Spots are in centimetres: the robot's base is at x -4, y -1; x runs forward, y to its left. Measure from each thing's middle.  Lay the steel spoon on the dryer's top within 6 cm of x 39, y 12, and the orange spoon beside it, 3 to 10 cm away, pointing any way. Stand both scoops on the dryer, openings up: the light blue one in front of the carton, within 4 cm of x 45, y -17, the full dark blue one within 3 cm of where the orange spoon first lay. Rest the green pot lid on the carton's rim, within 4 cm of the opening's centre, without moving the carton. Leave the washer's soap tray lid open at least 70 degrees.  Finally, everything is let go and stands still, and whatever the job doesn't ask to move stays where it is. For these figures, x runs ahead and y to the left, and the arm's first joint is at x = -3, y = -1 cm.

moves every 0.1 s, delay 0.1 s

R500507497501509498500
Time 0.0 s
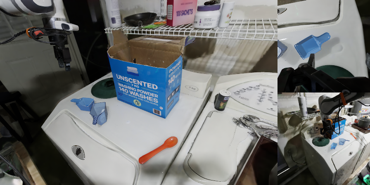C535 R401567395491598480430508571083e367467300

R501514493503518497500
R502526488505531495488
R502533483507541493488
R502537478508547492483
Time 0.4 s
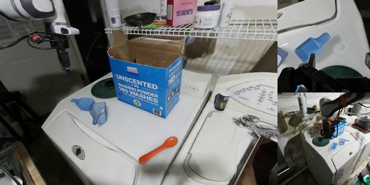C535 R401573395491598483444509583077e366467299

R501537475508550491492
R501536474508550490487
R500535474508550490493
R500528478507542492491
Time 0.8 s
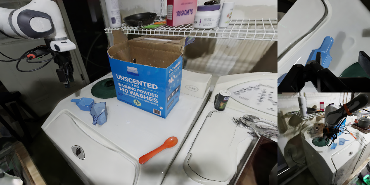C535 R402586390493600493490506599061e363467296

R500522481506534493500
R500510487505522495500
R500502492504513497500
R500497496503507498500
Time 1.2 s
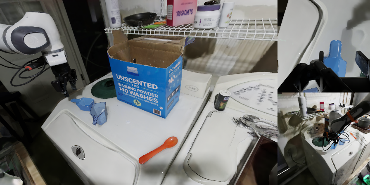C535 R402594385498600498521502598054e361466293

R501495497502504499500
R501495498502503499500
R500496498502503499500
R500496498
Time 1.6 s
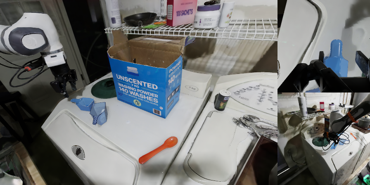C535 R402593385499600500525501597054e359466292

R499497498
R500498499
hold
hold
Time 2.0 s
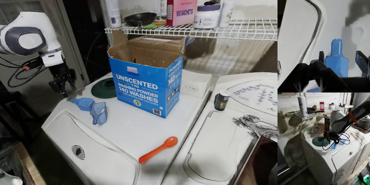C535 R402592384500600501527499596054e358467291

hold
hold
hold
hold
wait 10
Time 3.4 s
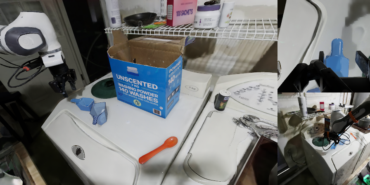C535 R402592384500600501527499596054e358467291

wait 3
R500513502
R499528502
R499538502
R499543499
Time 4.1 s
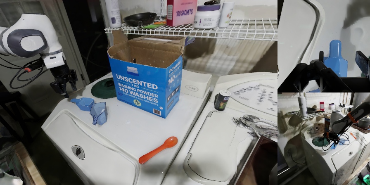C535 R402595386500600502526498596054e360467293

R500538497
R502531496
R502520496
R502511496
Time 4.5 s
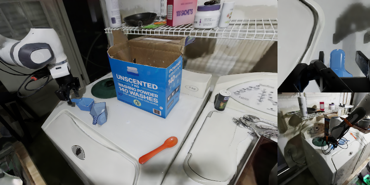C535 R402606386498600502527499596054e366467300

R502504495
R502501495
R502500495499500497460
R502500495499500498460
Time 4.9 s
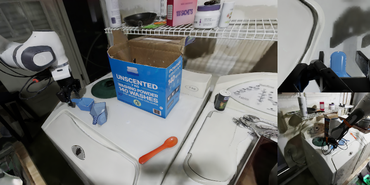C535 R402608386498600501527499596053e367467302

R501500495500500499460
R501500496500500499460
R500499497500500499466
R500498498500500499473
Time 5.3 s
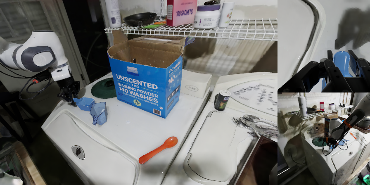C535 R402608386499600501527499596027e367467302

R500498498500500500473
R500498499500500500473
hold
hold
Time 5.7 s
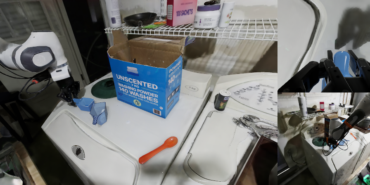C535 R402608385500600501527499596027e367467301

hold
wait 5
R499485499
R499470499
R508447495
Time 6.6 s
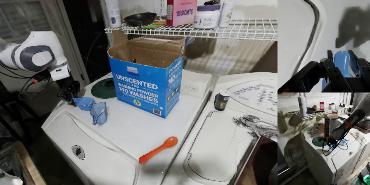C535 R403607385500600501527499596027e365467300

R517429493
R539433484
R556445476
R570468468
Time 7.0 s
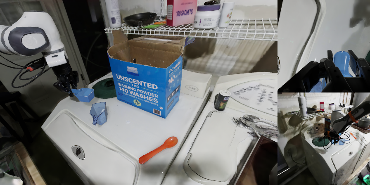C535 R409590382502600501527499596027e359467291

R577486465
R581497465499498503490
R582501467498498502490
R583509469497498502490
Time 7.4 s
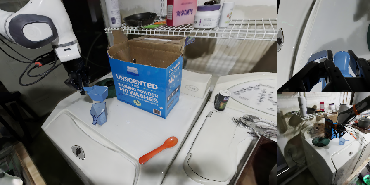C535 R431584371502600503528497596027e359467288

R583515471497498502490
R573537478498498503490
R565556483498498502490
R546564493498497502490
